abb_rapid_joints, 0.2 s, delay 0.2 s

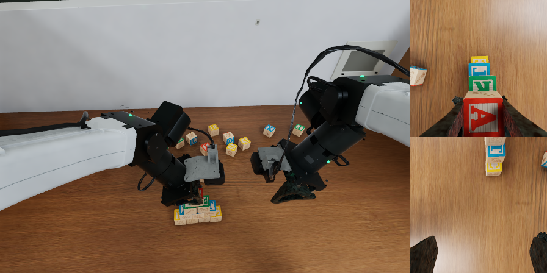R joints 2 84 68 -73 -29 -88, 242 -156 173, -1 48 -88, 100 1 -1, 65. L joints -33 93 65 -44 24 53, 259 3 120, 1 -49 -87, -100 -2 0, 29. Camera -6 4 569, 71 -5 -70, -6 -100 1
T_ROB_R: MoveAbsJ [2.5,84.2,67.6,-73.3,-28.7,-88.1], vmax, fine, tool0;
T_ROB_R: g_MoveTo 64.8;
T_ROB_L: MoveAbsJ [-32.8,93.3,65.3,-44.4,23.8,53.1], vmax, fine, tool0;
T_ROB_L: g_MoveTo 29.4;

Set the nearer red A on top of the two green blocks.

T_ROB_R: g_MoveTo 65.8;
T_ROB_L: MoveAbsJ [-32.8,93.3,65.3,-44.4,24.0,53.1], vmax, fine, tool0;
T_ROB_L: g_MoveTo 65.9;
